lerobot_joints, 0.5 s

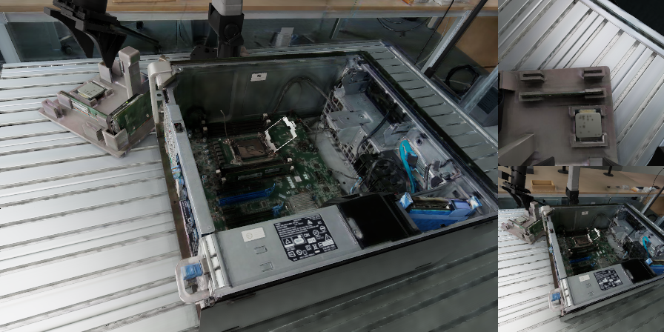R joints -48 88 61 -39 -16 -27, 236 -218 94, 47 -11 -88, -28 -96 -3, 55. Camera 746 186 497, -65 -6 -76, -25 96 15
{"j1.pos": -47.7, "j2.pos": 87.7, "j3.pos": 60.9, "j4.pos": -38.9, "j5.pos": -16.0, "j6.pos": -27.5, "grip.pos": 74}

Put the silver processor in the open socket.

{"j1.pos": -47.9, "j2.pos": 90.9, "j3.pos": 59.1, "j4.pos": -30.4, "j5.pos": -19.2, "j6.pos": -30.2, "grip.pos": 75}
